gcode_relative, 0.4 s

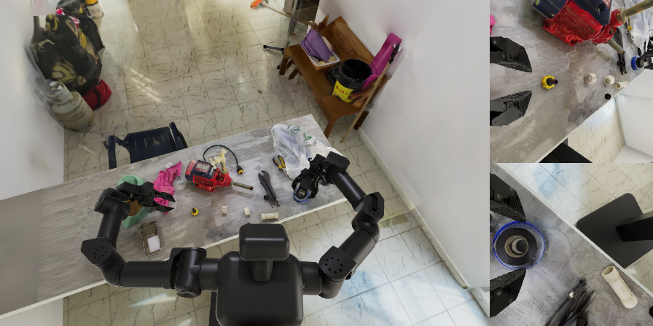R 445 -241 40, -24 13 -96, 50 86 -1, 73. L 346 420 102, -1 -71 -71, -100 0 0, 32. Camera -86 39 1337, 48 2 -88, 3 -100 -1

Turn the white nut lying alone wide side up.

T1 G91 G1 X-17.1 Y78.6 Z30.3 A5.4 B3.9 C-12.0 S74.1
T2 G91 G1 X0.0 Y0.0 Z0.0 A0.0 B0.0 C0.0 S32.2
